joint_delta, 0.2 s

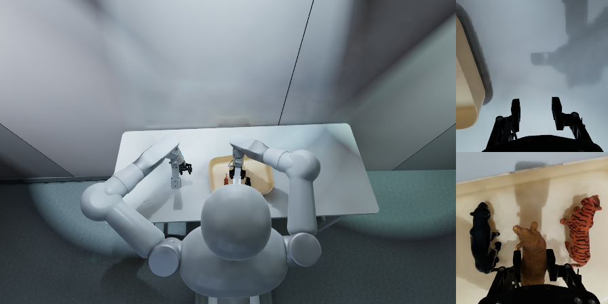R joints 104 5 -132 -67 26 -40 63, 415 -42 71, -24 2 -97, 6 100 1, 29. L joints -121 46 128 -92 0 -50 -62, 428 231 164, -1 -7 -100, 0 100 -7, 37. Camera -94 16 1294, 49 -1 -87, -4 -100 -1

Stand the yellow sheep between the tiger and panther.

R456505524515463511505471 L500500500500500500500501
